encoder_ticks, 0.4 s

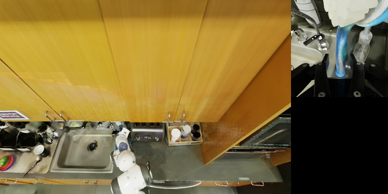R joints 24 40 -4 -114 -3 201 12, 717 282 237, 70 27 -66, 27 -96 -11, 44. Camera 148 3 1553, 58 2 -82, -2 -100 -3
2319,2500,2008,756,2008,4335,2184,44

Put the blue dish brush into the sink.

2319,2497,2008,753,2009,4332,2183,0
